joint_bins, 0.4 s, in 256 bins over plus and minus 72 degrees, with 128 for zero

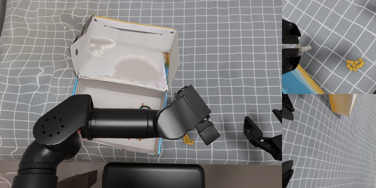R joints 23 -15 -33 -154 -7 73 39, 372 -345 188, 79 19 -59, 25 -97 2, 82. L joints -75 6 -98 -93 -22 36 -80, 406 -104 92, 13 -1 -99, -57 82 -9, 9. Camera 292 9 856, 20 5 -98, 1 -100 -5

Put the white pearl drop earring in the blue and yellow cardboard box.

128 128 128 128 128 128 128 255 128 128 128 128 128 128 128 14
